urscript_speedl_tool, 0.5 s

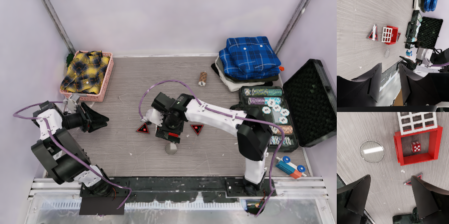R 12 861 393, -24 97 8, 17 -4 98, 72. L -284 796 423, 71 46 53, 44 -88 18, 33. Camera 955, -2 87 50, 100 2 0

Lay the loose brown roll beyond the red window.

speedl(in_tool([-0.052, 0.342, 0.028, -0.57, 0.23, 1.27]), a=5) # right
rq_move(90) # right
speedl(in_tool([0.000, 0.000, 0.000, 0.00, 0.00, 0.00]), a=5) # left
rq_move(159) # left
